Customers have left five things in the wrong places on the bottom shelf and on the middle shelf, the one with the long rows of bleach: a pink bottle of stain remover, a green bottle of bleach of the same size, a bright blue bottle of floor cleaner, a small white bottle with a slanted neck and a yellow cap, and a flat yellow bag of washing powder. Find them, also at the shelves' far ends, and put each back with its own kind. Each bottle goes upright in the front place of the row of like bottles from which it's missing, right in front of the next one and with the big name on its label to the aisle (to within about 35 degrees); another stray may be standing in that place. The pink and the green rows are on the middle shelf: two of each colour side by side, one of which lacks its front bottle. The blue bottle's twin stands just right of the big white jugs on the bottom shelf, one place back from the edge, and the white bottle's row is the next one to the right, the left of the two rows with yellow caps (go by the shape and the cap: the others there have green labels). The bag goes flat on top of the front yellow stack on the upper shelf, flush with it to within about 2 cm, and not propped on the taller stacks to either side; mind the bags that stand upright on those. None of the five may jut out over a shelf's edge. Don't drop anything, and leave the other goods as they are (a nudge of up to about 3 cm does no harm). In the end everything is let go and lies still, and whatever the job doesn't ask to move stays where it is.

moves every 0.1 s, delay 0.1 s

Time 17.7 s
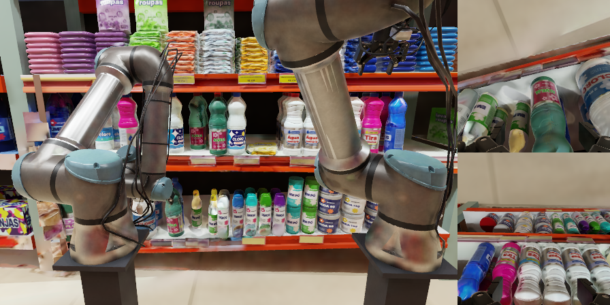C514 R620494486503588547400502504087 L429625519523580555406503534088

L476543482506506500500
L483531485504504500500
L489520490503503500500
L494511494
L497506497
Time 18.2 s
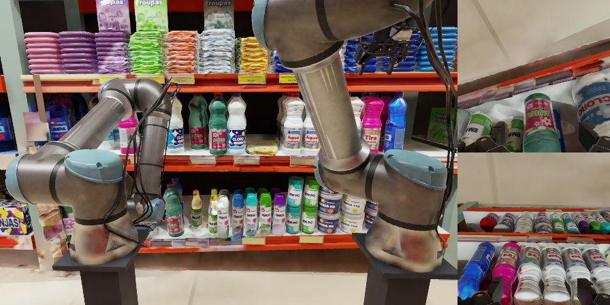C514 R620494486503588547400502504087 L423636514525578558408502538088

L498503499
hold
hold
hold
L501500504501500500500
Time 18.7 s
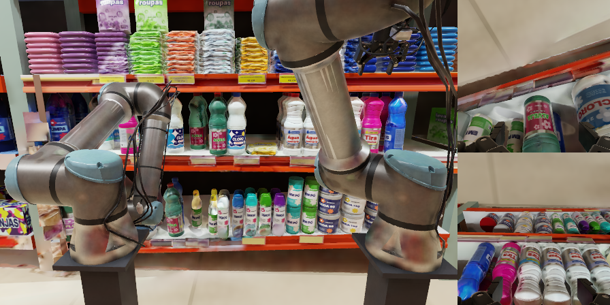C514 R620494486503588547400502504087 L422636514526577558408501539088

L503499513506499499500
L507497525512497497500
L510495537519496495500
L514493544525494492500
L516490545531494490500
L517487540534493487500
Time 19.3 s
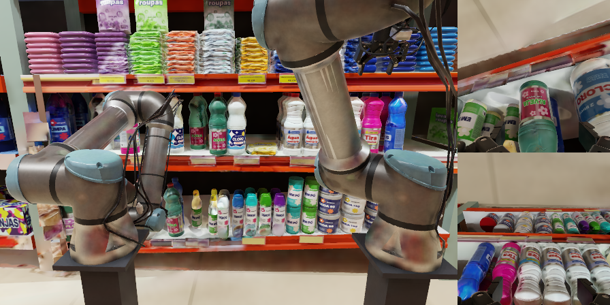C514 R620494486503588547400502504087 L425635524526565571407499536088

L516485530536493485500
L514485518535494484500
L511485507532495484500
L508487499528496486500
L505490495521497489500
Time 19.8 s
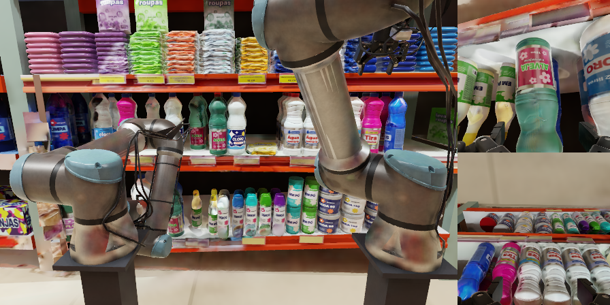C514 R620494486503588547400502504087 L429631531528531591404501529088

L503494495514498492500
L502496496508499495500
L501498498504500497500
hold
hold
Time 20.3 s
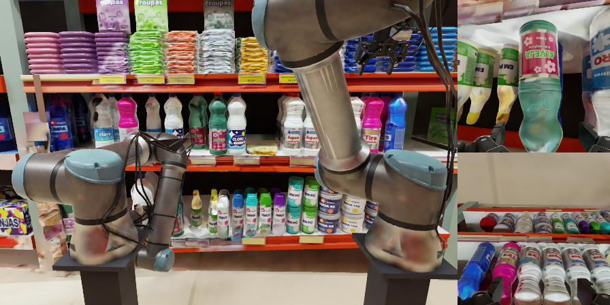C514 R620494486503588547400502504087 L430629530529518594404504528088

hold
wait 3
L501501503
L501502507
L503502512
L504502518
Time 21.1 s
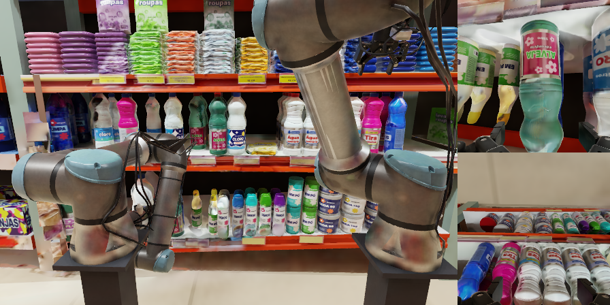C514 R620494486503588547400502504087 L430630531529518594404505529088

L505502521500500500494
L505502523500500500494
L506501523500500500494
L506500522
L505500518
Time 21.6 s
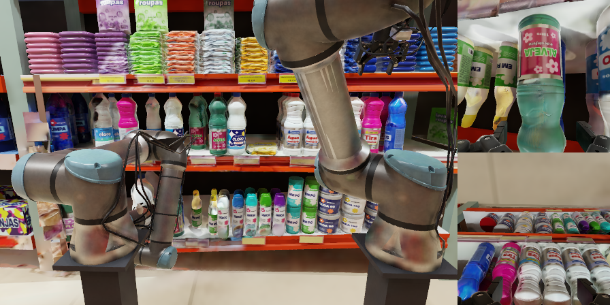C514 R620494486503588547400502504087 L431631537529518594404505529082

L505499517
L505499516
L505499516
L504499512
L504499512
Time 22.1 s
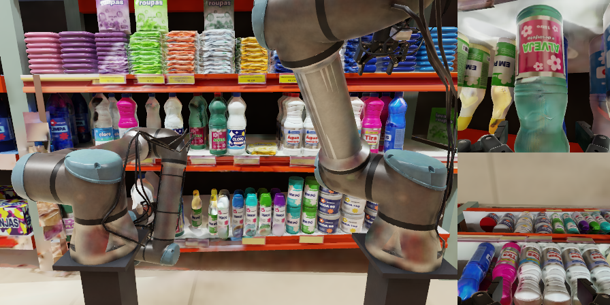C514 R620494486503588547400502504087 L433631541529519594404505529082

L504498511
L504498511
L504498511
L503499509
L503499509
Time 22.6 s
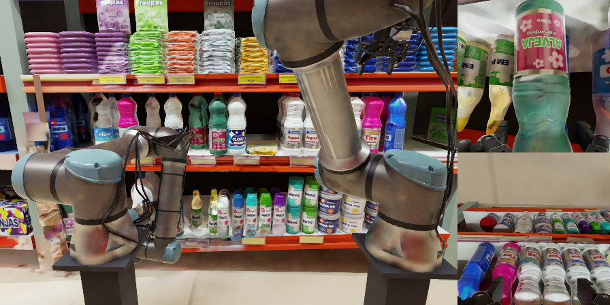C514 R620494486503588547400502504087 L433631544529519594404505529082

L503499508
L503498508
L503498507
L503498507
L503498506
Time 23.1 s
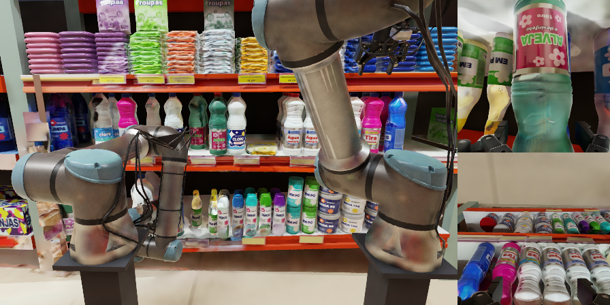C514 R620494486503588547400502504087 L434631546529519594404505529082

L503499506
L502499506
L502499505
L502499505
L502498505
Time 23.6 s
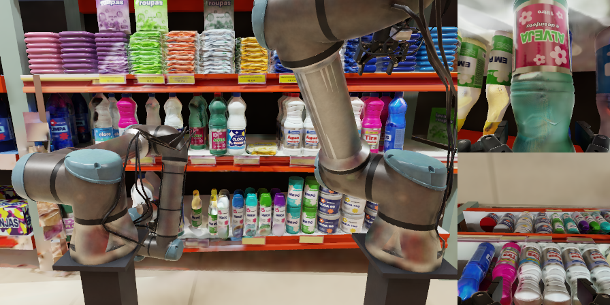C514 R620494486503588547400502504087 L434631548529519594404505529082

L502498505
L502498505
L502498505
L502499505
L502499504
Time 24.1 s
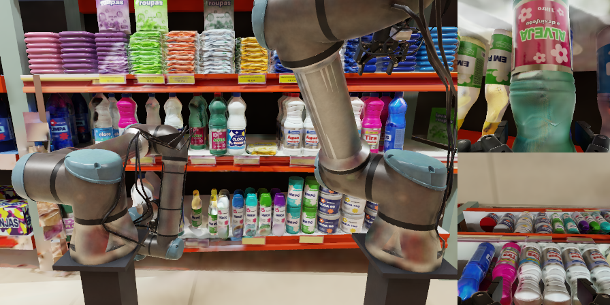C514 R620494486503588547400502504087 L435631549529519594404505529082

L502499504500500500460
L502498503500500500460
L502498503500500500460
L501498502
L501498502501500500460
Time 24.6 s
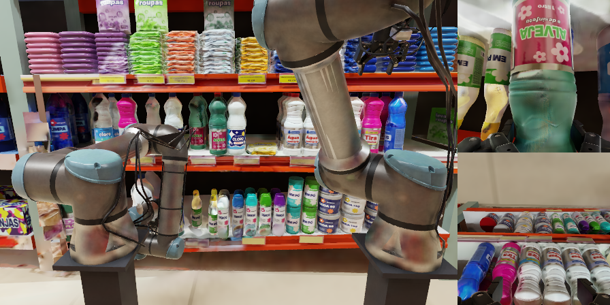C514 R620494486503588547400502504087 L435631550529519594404505528066

L501499501501500500460
L501499501501500500460
L501499501501500500460
hold
hold
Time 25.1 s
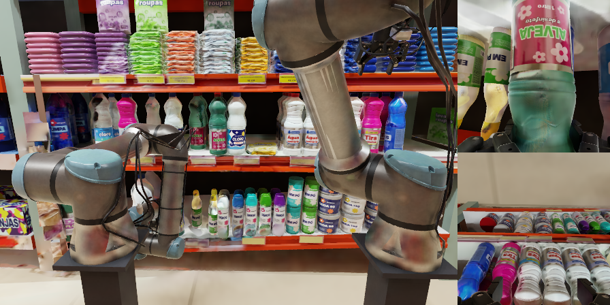C514 R620494486503588547400502504087 L435631550529518594404505529065

hold
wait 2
L500497498
L500493497
L500491492
L500488489
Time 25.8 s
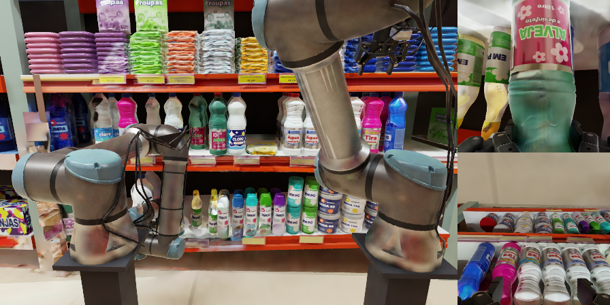C514 R620494486503588547400502504087 L435630550529518594404505528065

L499489485
L499492481
L499494479
L499496478
L499498477
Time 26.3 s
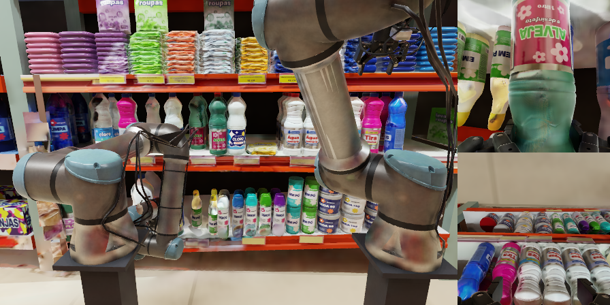C514 R620494486503588547400502504087 L435628545529518594404504529065

L499500476
L499500476
L499500476
L499500476
L499500476
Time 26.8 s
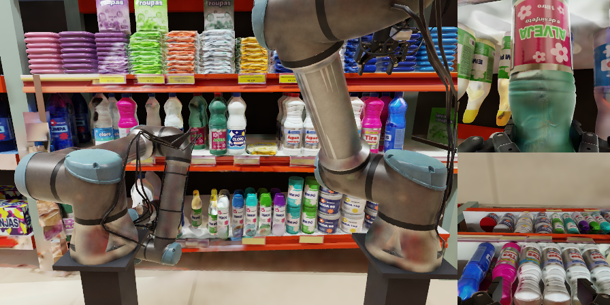C514 R620494486503588547400502504087 L435627537529518594404504529065

L499500475
L499500475
L499499475
L499499476
L499499476
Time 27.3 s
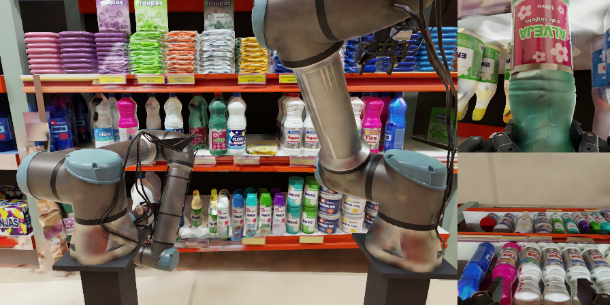C514 R620494486503588547400502504087 L435627530529518594404504529065

L499499476
L499498476
L499496477
L499492478499501500490
L500489479
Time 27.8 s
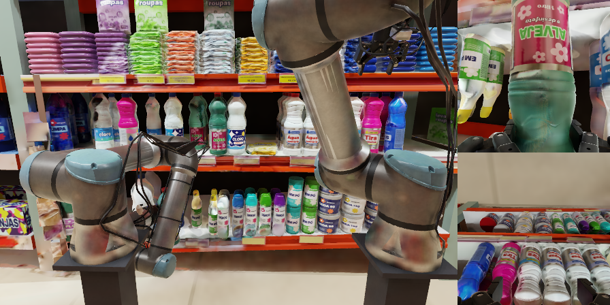C514 R620494486503588547400502504087 L435626523529518594404504529065

L501487481498504501490
L502485482497506501490
L504484483497509502490
L504482484497511502490
L505482484496512502490
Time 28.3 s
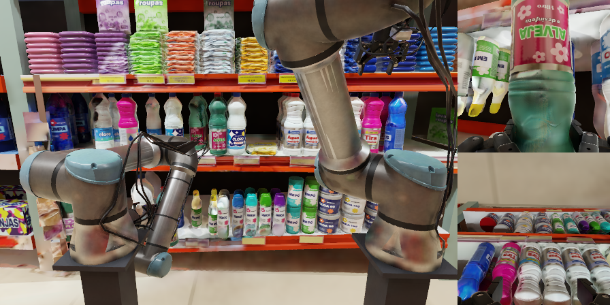C514 R620494486503588547400502504087 L435622517534520592406504534065

L505482484496513503490
L506482484496513503490
L506482484496513503490
L505483486496512503490
L505485487497511502490
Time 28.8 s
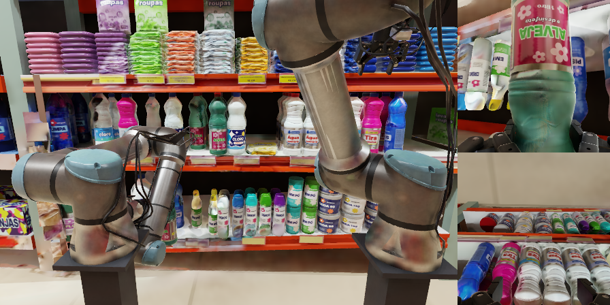C514 R620494486503588547400502504087 L437617513545525586411503546065

L503489491498508501490
L502492494498505501490
L501495497499503500490
L500497498
hold
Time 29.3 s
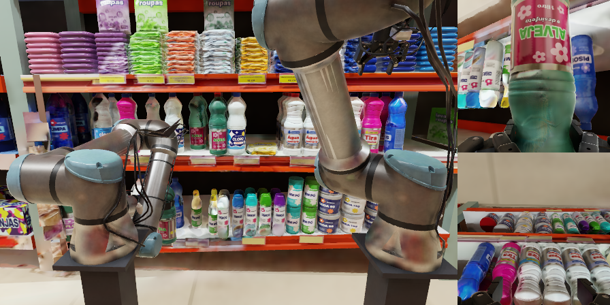C514 R620494486503588547400502504087 L438615510551527582415503552065

hold
L504494503
L516480510500502500490
L534459517500503500490
L554435521500505500490
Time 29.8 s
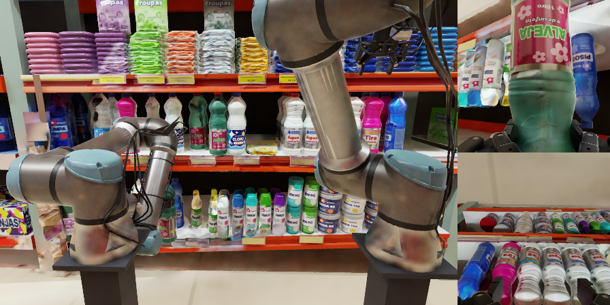C514 R620494486503588547400502504087 L440612512552527581415503553065

L571414519500507500490
L582400511500508500490
L566420504501507500490
L565419494501507500490
L560424485501507500490
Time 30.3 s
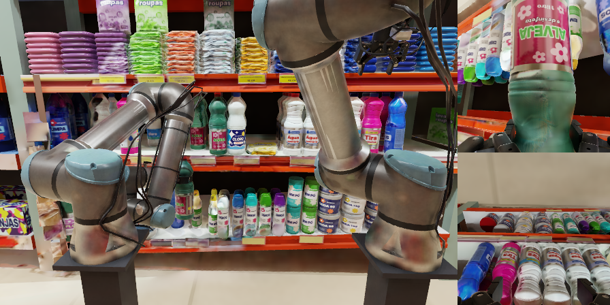C514 R620494486503588547400502504087 L460587516557527577419503559065

L554428480501506499490
L543441480501505499490
L529460485500503499490
L517477490
L509488495
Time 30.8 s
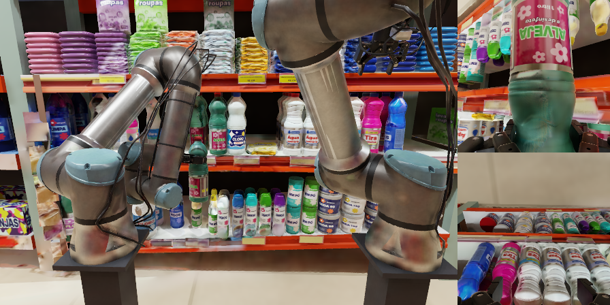C514 R620494486503588547400502504087 L473569511562526574423503563065

L504495498
L502498499
hold
hold
hold
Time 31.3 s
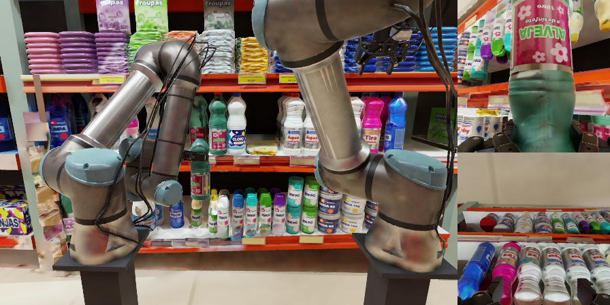C514 R620494486503588547400502504087 L474568511562526574423503563065

L501499501
L501497504499499500490
L502494507498497500490
L504491512496494501490
L505486515495491501490
L505482517494489501490
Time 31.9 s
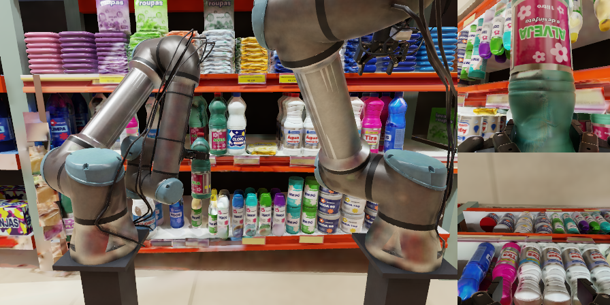C514 R620494486503588547400502504087 L475566513559528576421504561065

L504478517493487502490
L502474516493485502490
L500470514493483502490
L496466511494482502490
L493462507495481503490
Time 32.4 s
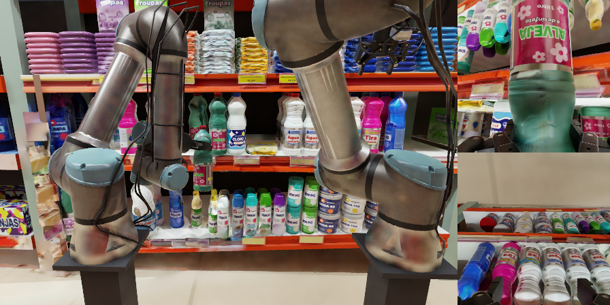C514 R620494486503588547400502504087 L476559518547535581412507548065

L489459503496481503490
L485458499498481503490
L481457496499481503490
L478457494501482503490
L476458492502483503490
